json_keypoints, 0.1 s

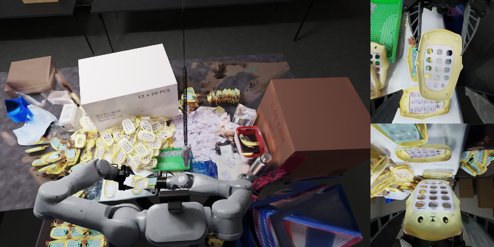R 270 188 123, 11 93 -34, -99 12 1, 64. L 282 264 132, -1 -54 -84, -100 0 1, 77. Camera -126 -27 1407, 53 -3 -85, -5 -100 0
{"right": {"points": [257.0, 75.7, 163.9, 311.9, 182.7, 123.0, 228.9, 192.8, 123.5]}, "left": {"points": [283.5, 329.3, 232.9, 233.9, 264.4, 132.5, 330.7, 264.0, 131.6]}}

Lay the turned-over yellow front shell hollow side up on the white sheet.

{"right": {"points": [256.8, 75.7, 164.0, 308.4, 183.1, 123.0, 232.3, 192.4, 123.3]}, "left": {"points": [285.3, 326.8, 231.2, 232.4, 262.0, 132.4, 329.3, 256.6, 131.8]}}
